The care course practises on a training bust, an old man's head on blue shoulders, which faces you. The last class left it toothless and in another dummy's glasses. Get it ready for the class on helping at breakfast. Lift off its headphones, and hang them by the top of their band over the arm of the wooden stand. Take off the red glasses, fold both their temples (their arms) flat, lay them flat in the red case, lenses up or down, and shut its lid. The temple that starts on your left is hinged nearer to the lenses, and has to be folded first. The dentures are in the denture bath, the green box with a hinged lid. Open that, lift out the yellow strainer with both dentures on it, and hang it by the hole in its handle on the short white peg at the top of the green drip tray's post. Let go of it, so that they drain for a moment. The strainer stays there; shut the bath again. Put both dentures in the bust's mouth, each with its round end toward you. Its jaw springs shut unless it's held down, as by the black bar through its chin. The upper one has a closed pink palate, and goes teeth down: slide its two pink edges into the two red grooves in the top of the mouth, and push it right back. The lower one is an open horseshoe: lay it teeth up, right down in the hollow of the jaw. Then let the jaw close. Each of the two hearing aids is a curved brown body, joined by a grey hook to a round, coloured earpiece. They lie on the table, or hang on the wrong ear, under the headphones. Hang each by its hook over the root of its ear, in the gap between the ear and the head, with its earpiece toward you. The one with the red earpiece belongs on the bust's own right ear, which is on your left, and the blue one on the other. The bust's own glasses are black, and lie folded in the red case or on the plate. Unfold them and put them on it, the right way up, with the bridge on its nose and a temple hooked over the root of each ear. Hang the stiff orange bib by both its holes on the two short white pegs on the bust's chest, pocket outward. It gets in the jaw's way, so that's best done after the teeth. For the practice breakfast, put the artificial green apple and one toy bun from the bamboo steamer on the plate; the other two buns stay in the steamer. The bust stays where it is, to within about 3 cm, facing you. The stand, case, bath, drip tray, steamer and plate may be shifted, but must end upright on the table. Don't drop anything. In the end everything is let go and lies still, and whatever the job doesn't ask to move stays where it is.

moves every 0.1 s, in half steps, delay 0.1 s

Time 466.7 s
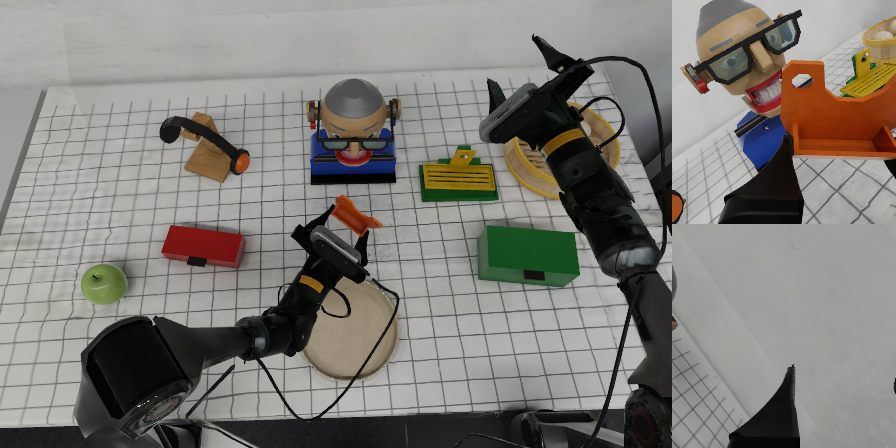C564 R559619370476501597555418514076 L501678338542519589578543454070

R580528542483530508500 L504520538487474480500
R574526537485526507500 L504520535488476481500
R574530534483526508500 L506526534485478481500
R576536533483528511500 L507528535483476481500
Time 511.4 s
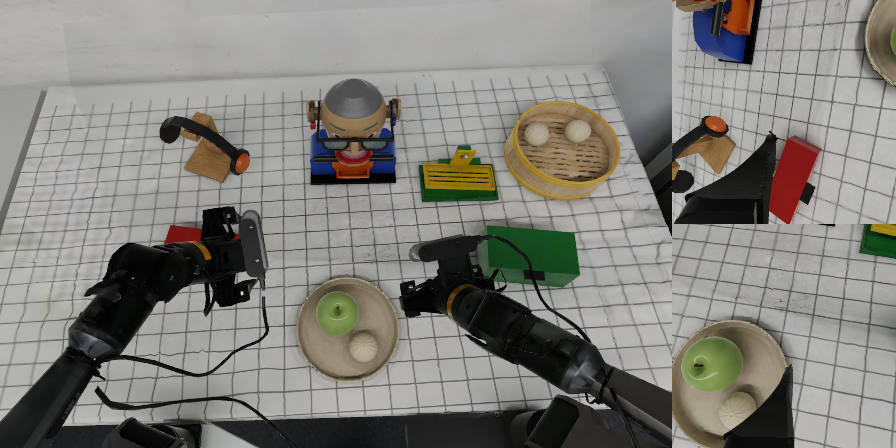C564 R533679310483585550597505523079 L459668320527584546515544411093

R508480514505502506500
R510480513505502506500
R509480511504502505500
R507480512505502506500
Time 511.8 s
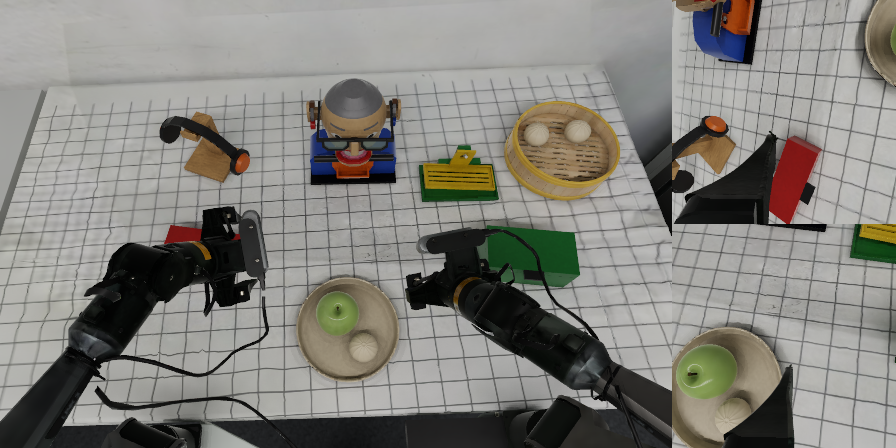C564 R536677312484585551598506521079 L459668320527584546515544411093

R502480509505502506500
R499484506504500505500
R496486505504500505500
R498486504
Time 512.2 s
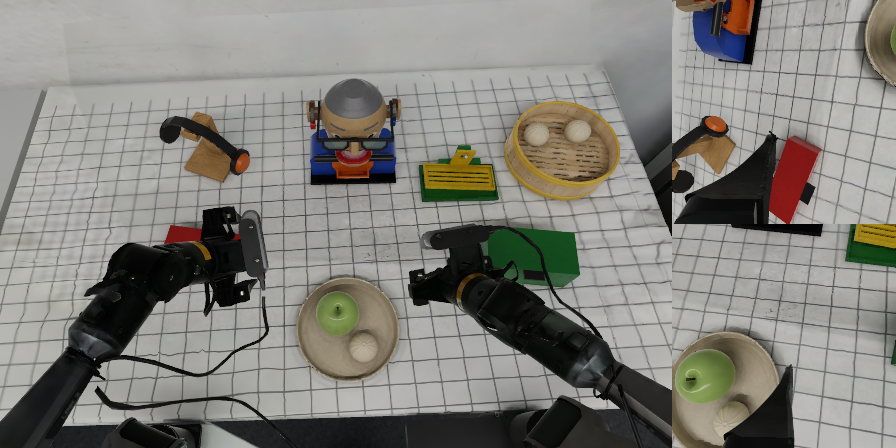C564 R536676313484584551598506520079 L459668320527584546515544411093

R497488502
R497488502
R498490501
R498492501
R498496501
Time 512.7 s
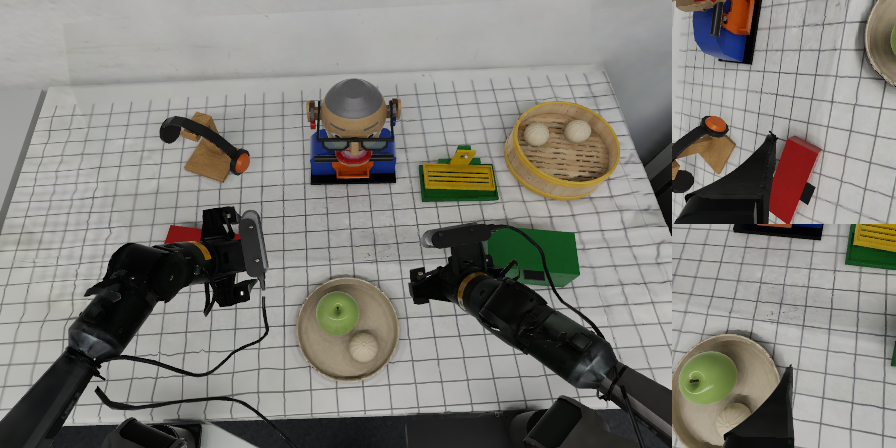C564 R536675313483584552598507520079 L459668320527584546515544411093

hold
hold
hold
hold
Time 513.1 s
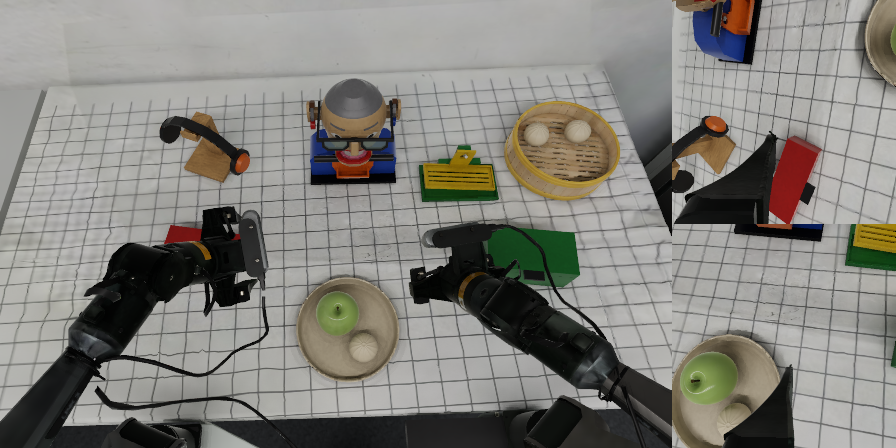C564 R536675313483584552598508520079 L459668320527584546515544411093

hold
hold
hold
hold
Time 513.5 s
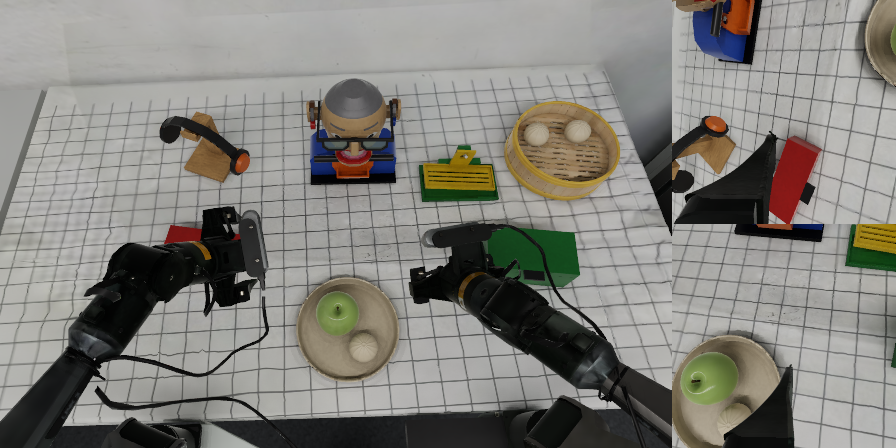C564 R536675313483584552598508520079 L459668320527584546515544411093

hold
hold
hold
hold
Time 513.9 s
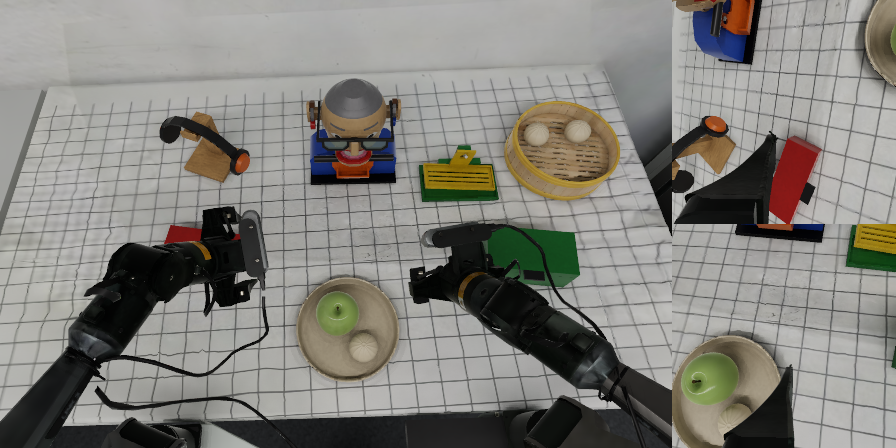C564 R536675313483583552598508520079 L459668320527584546515544411093

done
